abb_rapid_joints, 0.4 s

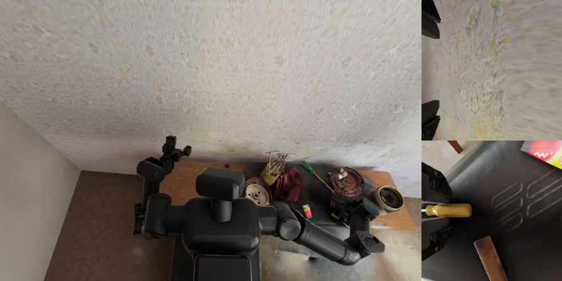R joints 46 -61 -28 -71 7 4 60, 133 -706 16, 0 0 -100, 76 -65 -1, 19. L joints -3 19 10 -141 49 82 22, 484 226 238, 81 -14 -57, -16 -99 2, 82. Camera -175 32 1387, 51 1 -86, 2 -100 0
T_ROB_R: MoveAbsJ [45.5,-60.9,-28.1,-70.8,6.9,4.4,60.2], vmax, fine, tool0;
T_ROB_R: g_MoveTo 19.2;
T_ROB_L: MoveAbsJ [-3.1,19.2,9.9,-140.6,49.4,81.6,22.0], vmax, fine, tool0;
T_ROB_L: g_MoveTo 82.4;

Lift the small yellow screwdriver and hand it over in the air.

T_ROB_R: MoveAbsJ [48.3,-60.7,-31.7,-73.1,7.0,5.1,61.5], vmax, fine, tool0;
T_ROB_R: g_MoveTo 0.0;
T_ROB_L: MoveAbsJ [-3.0,19.4,9.9,-140.7,49.5,81.7,21.8], vmax, fine, tool0;
